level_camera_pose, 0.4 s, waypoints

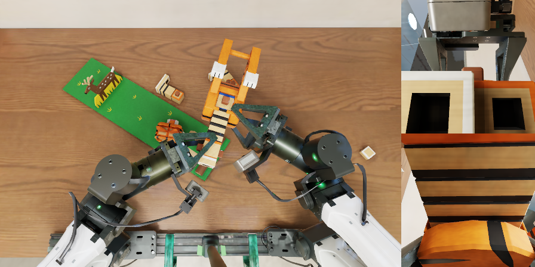R 71 471 203, -86 -9 51, 4 -99 -11, 73. L 18 474 147, 89 -1 46, -5 99 11, 63. Camera 784, 0 95 33, 100 0 0
R518618301414491551504401489073 L505618287589499546495599511063

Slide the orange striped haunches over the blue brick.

R514619294409493540504401490032 L502618291583499556494599510023
